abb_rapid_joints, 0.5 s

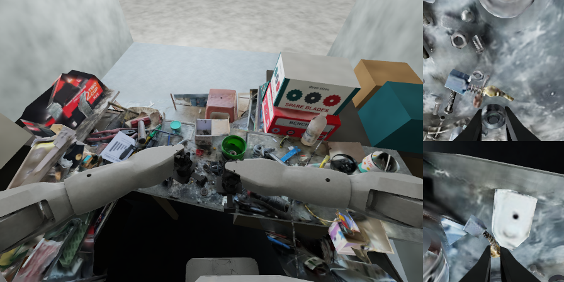R joints -48 -32 89 99 43 15 76, 413 -9 12, -1 -2 -100, 5 100 -2, 9. L joints 47 48 -83 -97 -25 21 68, 477 178 12, 0 0 -100, -86 51 0, 21. Torso joints -39. Base. Head 0 55. Camera 162 58 767, 57 0 -82, -1 -100 -1
T_ROB_R: MoveAbsJ [-48.2,-32.3,89.1,99.0,43.2,14.7,75.9], vmax, fine, tool0;
T_ROB_R: g_MoveTo 9.0;
T_ROB_L: MoveAbsJ [46.9,48.2,-82.5,-96.9,-25.0,20.6,68.0], vmax, fine, tool0;
T_ROB_L: g_MoveTo 21.0;
Set_torso [-39.1];
Set_base [0.0,0.0,0.0];
Set_head [0.0,55.4];

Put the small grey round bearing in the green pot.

T_ROB_R: MoveAbsJ [-51.2,-35.3,84.9,107.2,36.7,10.0,83.1], vmax, fine, tool0;
T_ROB_R: g_MoveTo 3.6;
T_ROB_L: MoveAbsJ [51.0,50.3,-81.3,-103.4,-24.2,21.8,75.2], vmax, fine, tool0;
T_ROB_L: g_MoveTo 15.8;
Set_base [-0.1,0.0,0.0];
